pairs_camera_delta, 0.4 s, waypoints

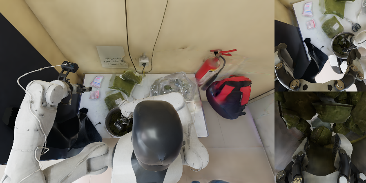R -83 216 1126, -7 45 89, -73 -63 26, 55. L -312 -29 748, 11 -14 98, 97 21 -7, 120. Camera 1183, 2 -41 -91

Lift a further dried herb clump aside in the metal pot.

R: position x=-1 y=+7 z=+9 rotation rx=+1.4 ry=+0.7 rz=-1.8 grip=+1
